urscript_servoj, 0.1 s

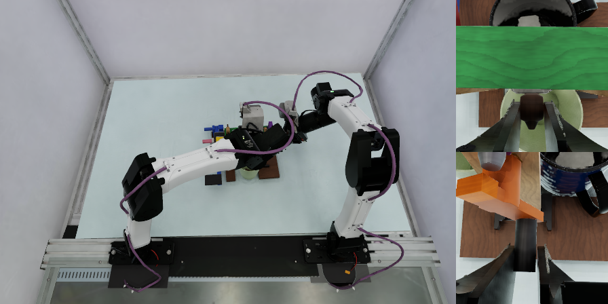R joints 5 109 84 -64 -60 -88, 340 -148 129, -6 86 -51, 100 7 -1, 12. L joints -63 110 97 -51 -48 -55, 291 -35 178, 79 6 -61, 7 -100 -2, 14. Camera -185 7 961, 50 2 -87, 0 -100 -3
servoj([0.0880, 1.8974, 1.4574, -1.1166, -1.0395, -1.5350]) # right
rq_move(219) # right
servoj([-1.0981, 1.9184, 1.7008, -0.8983, -0.8333, -0.9569]) # left
rq_move(213) # left

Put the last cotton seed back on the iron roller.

rq_move(255) # right
servoj([-1.1001, 1.9164, 1.7010, -0.8863, -0.8344, -0.9576]) # left
rq_move(255) # left
